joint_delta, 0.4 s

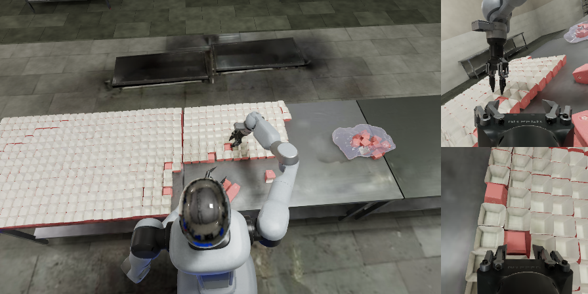R joints 10 66 -69 42 27 1 -61, 656 -151 82, 9 43 -90, 99 9 14, 48. L joints 81 -68 4 -114 12 15 4, 425 -72 143, 75 -62 -24, -66 -66 -36, 79. Camera -186 -28 1428, 52 -4 -85, -7 -100 0

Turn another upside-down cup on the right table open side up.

R492506500499499497510502 L500500500500500500500501
